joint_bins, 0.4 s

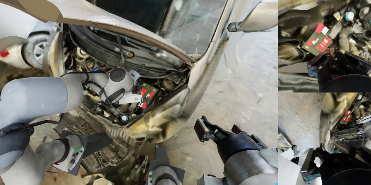R joints -3 -64 -9 -160 -3 125 -5, 345 -362 1204, 48 2 -88, 3 100 3, 88. L joints -30 29 -2 -130 0 160 -55, 446 10 789, 0 -4 -100, -38 93 -3, 23. Camera 305 -181 1631, 17 18 -97, 26 -96 -13

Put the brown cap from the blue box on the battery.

128 128 128 128 128 128 128 254 123 157 128 168 129 117 128 0
